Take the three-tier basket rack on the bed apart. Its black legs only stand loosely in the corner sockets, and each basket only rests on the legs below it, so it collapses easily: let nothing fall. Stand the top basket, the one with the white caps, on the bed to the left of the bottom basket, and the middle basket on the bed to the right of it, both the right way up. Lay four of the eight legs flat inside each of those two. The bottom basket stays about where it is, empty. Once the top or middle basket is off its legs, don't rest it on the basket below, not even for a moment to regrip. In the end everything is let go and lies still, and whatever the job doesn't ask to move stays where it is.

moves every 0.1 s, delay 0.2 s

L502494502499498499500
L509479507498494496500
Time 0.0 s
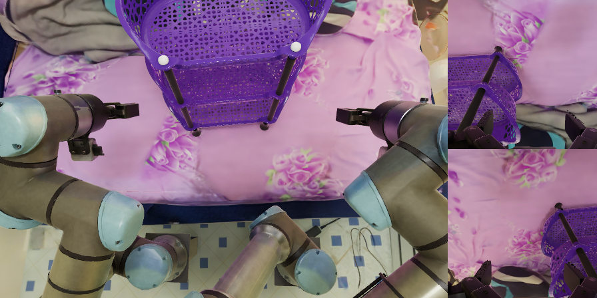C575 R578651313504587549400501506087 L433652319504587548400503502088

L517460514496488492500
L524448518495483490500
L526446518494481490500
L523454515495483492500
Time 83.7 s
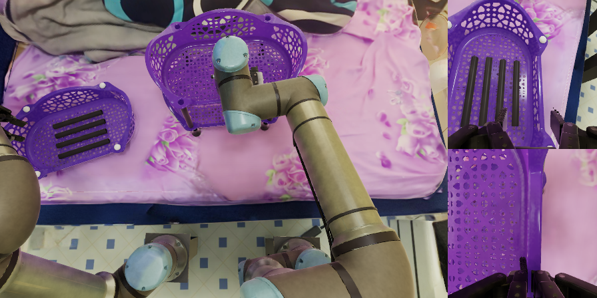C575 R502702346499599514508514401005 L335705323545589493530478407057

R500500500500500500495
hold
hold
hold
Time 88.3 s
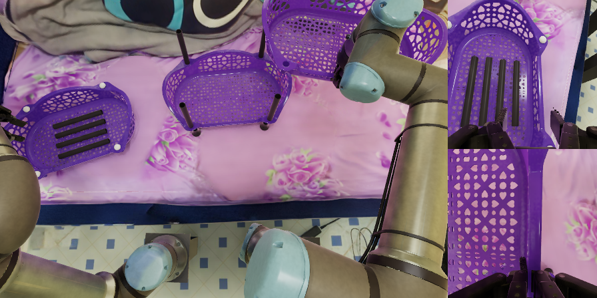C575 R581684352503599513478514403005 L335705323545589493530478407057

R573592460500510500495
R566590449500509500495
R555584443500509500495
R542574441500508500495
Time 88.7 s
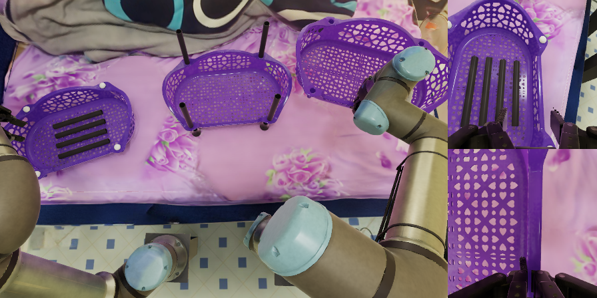C575 R607715341504599513467514407005 L335705323545589493530478407057

R529561446500508500495
R519545457500506500495
R509527473500504500495
R504512488
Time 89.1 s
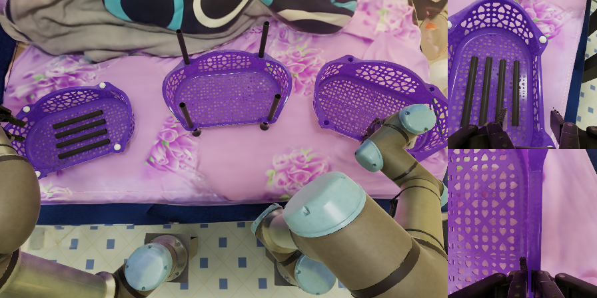C575 R622740321506599513458514411005 L335705323545589493530478407057

R500503497
hold
hold
hold
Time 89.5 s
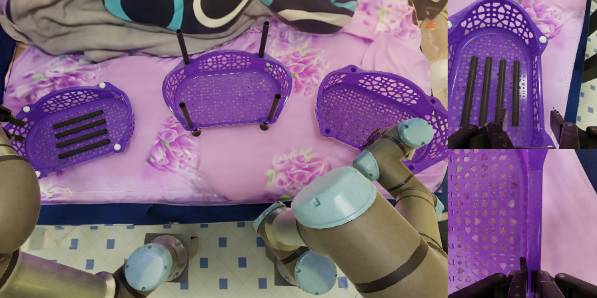C575 R624745316506599513455514412005 L335705323545589493530478407057

R500507500
R500513500
R500518500
R500517500
R500517500
R500512500
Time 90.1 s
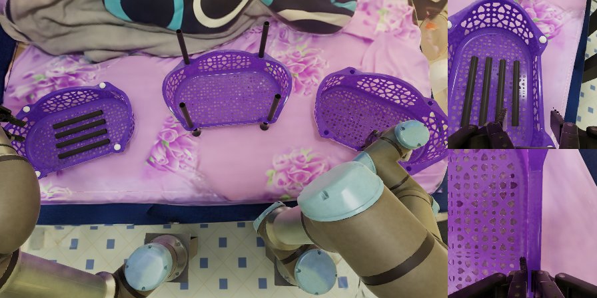C575 R624749316506599513455514412005 L335705323545589493530478407057

R500507500
R500503500
R500502500
R500502500
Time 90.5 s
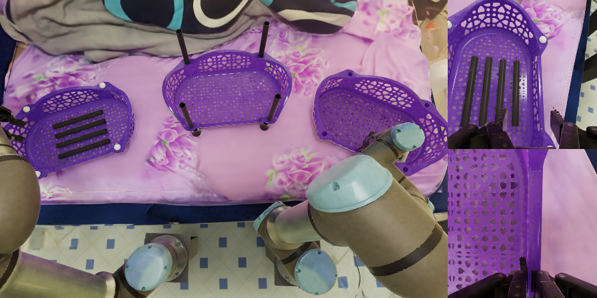C575 R624753316506599513455514412005 L335705323545589493530478407057

R500502500500500500537
R500502500500500500537
R500501500500500500537
R500500500499500500525
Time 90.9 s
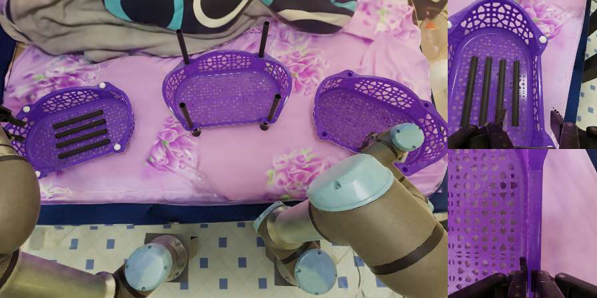C575 R624754316506599513455514412011 L335705323545589493530478407057

R500500500499500500513
hold
R500494500500500501507
R500488500500500501507
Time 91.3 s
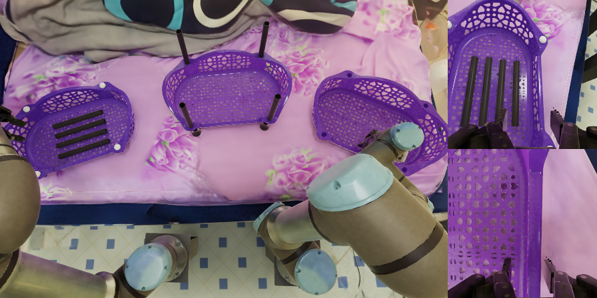C575 R624753316507599512455514412042 L335705323545589493530478407057

R500483500500500500507
R501483500
R501483500
R501482501
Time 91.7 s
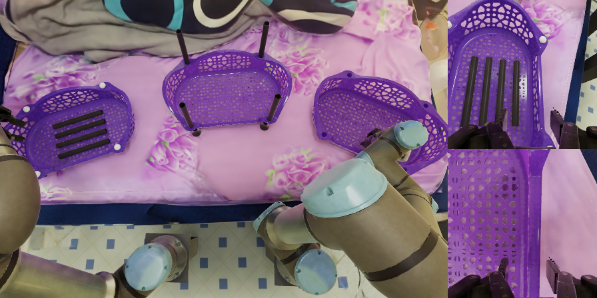C575 R623750316506599512455513412049 L335705323545589493530478407057

R500483501
R500484501
R500484500500500500507
R500483500500500500507
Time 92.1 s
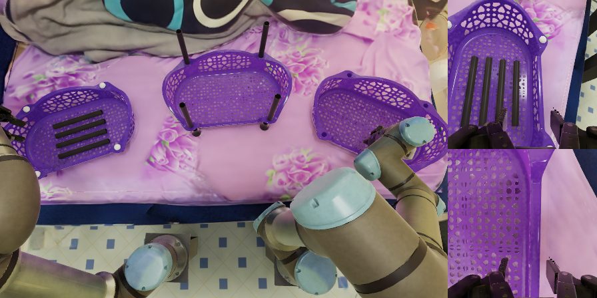C575 R624744316506599512455513412049 L335705323545589493530478407057

R501482500501500500507
R501483500
R501483500
R500483500
